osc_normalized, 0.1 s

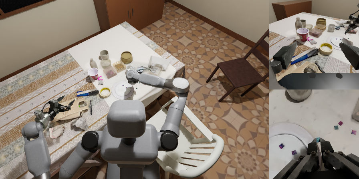R 591 4 55, 42 1 -91, 5 -100 1, 10. L 301 452 265, 89 -38 -27, -38 -92 4, 88. Camera -186 -44 1168, 53 3 -85, 3 -100 -1

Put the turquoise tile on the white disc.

[-0.096, 0.090, -0.023, 0.000, 0.000, 0.000, 0.92, 0.000, 0.000, 0.000, 0.000, 0.000, 0.000, -1.00]
